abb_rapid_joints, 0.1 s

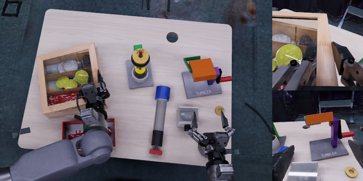R joints -101 76 33 127 12 -12 0, 413 -224 163, 95 11 -29, 12 -99 1, 88. L joints 37 -50 38 -110 -56 -13 -73, 533 176 127, 92 19 -34, 27 -94 21, 24. Camera 169 -5 1165, 29 3 -96, 9 -100 0
T_ROB_R: MoveAbsJ [-101.3,76.5,33.5,127.4,12.0,-12.2,0.4], vmax, fine, tool0;
T_ROB_R: g_MoveTo 88.2;
T_ROB_L: MoveAbsJ [37.5,-49.9,37.7,-110.2,-56.4,-13.2,-72.7], vmax, fine, tool0;
T_ROB_L: g_MoveTo 23.8;

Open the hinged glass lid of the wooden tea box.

T_ROB_L: MoveAbsJ [39.2,-45.9,34.0,-115.2,-60.0,-18.2,-69.6], vmax, fine, tool0;
T_ROB_L: g_MoveTo 0.0;
